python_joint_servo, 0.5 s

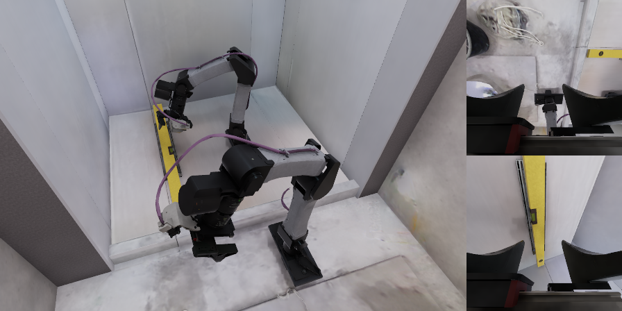R joints -18 81 57 -47 -16 -108, 304 -365 171, 37 16 -91, 93 1 38, 86. L joints 12 87 110 -87 5 10, 278 328 367, 45 0 -89, 1 -100 1, 87. Camera 329 666 1004, -21 -67 -71, -95 30 0
right.servo_j([-0.318, 1.415, 0.993, -0.828, -0.274, -1.885])
right.gripper.move(0.086)
left.servo_j([0.212, 1.510, 1.917, -1.520, 0.096, 0.170])
left.gripper.move(0.087)

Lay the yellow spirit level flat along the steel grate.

right.servo_j([-0.318, 1.416, 1.003, -0.828, -0.273, -1.883])
right.gripper.move(0.087)
